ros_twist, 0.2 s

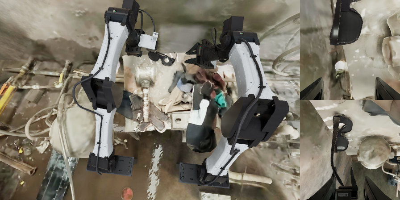R 465 -102 202, 27 70 -66, -94 6 -32, 34. L 520 121 172, 30 -16 -94, -95 5 -31, 60. Camera 44 -1 745, 36 8 -93, 10 -99 -4

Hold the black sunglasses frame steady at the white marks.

finished: true
